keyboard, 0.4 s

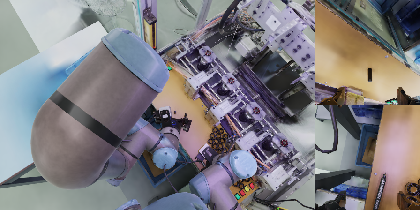R 195 911 -3, -15 99 -4, 71 14 69, 88. L 78 906 233, 19 71 68, -96 0 27, 88. Camera 1178, 0 96 28, 100 0 0

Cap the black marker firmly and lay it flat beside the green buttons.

R> d14 f9 s9 i6 e8 l1 x41 L> d3 f10 w9 x41
